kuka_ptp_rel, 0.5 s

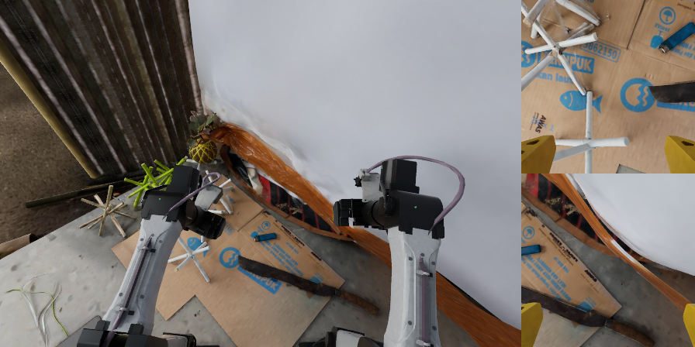R joints -13 77 99 -83 -5 -10, 278 -260 319, 49 -3 -87, -2 -100 2, 94. L joints -7 81 85 -71 8 19, 308 153 239, 36 -17 -92, -45 -89 -1, 72. Camera -57 23 887, 64 -4 -77, -3 -100 3

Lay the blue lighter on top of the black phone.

L: PTP_REL {A1 -7.04, A2 7.76, A3 -0.91, A4 5.03, A5 1.18, A6 6.25}
L: GRIP(57.6)
